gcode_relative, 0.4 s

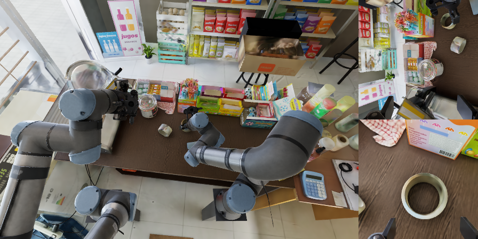R 449 -136 81, 40 9 -91, 22 -98 0, 88. L 334 140 509, 64 -15 -75, -75 10 -66, 88. Camera -120 -49 1085, 53 -2 -85, -1 -100 1

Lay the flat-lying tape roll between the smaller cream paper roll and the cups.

T1 G91 G1 X6.7 Y3.0 Z-17.2
